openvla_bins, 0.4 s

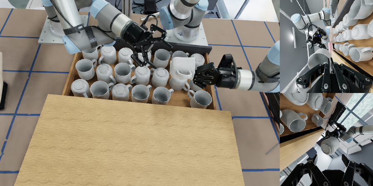R 88 -124 646, 78 62 -11, 55 -75 -36, 87. L 175 -69 680, -99 -10 9, 2 56 83, 8. Camera 795, 7 -49 -87

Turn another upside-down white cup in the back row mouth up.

112 133 135 115 74 145 255 128 135 133 76 154 124 0
